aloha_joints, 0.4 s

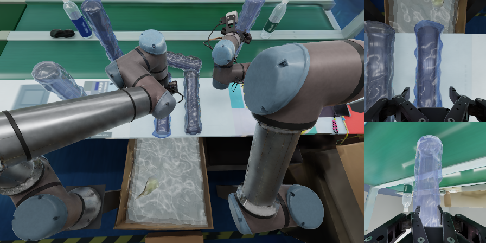R joints 96 -52 103 -206 -123 15, 750 -322 202, 81 -47 -34, 50 87 0, 40. L joints 41 -73 107 -123 -90 -48, 458 58 94, 0 1 -100, 1 100 1, 88. Camera 76 -8 743, 36 -4 -93, -3 -100 3
[0.710, -1.277, 1.871, -2.153, -1.573, -0.842, 1.00, 1.668, -0.903, 1.798, -3.604, -2.146, 0.255, 0.46]

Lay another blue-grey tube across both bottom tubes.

[0.710, -1.300, 1.848, -2.112, -1.573, -0.842, 1.00, 1.668, -0.903, 1.798, -3.604, -2.146, 0.255, 1.00]
